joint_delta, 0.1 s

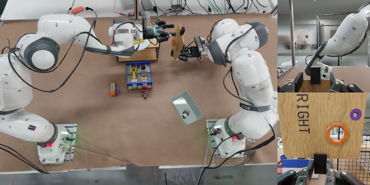R joints 39 48 -41 -120 107 65 -156, 500 -237 137, -3 100 0, 100 3 0, 26. L joints -19 41 -38 -86 -110 143 144, 491 -195 355, 4 -100 2, -100 -4 1, 52. Camera -185 17 1055, 40 -1 -91, -4 -100 -1

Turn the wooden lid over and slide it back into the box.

R500500500500500500500474 L469531511554528527464499
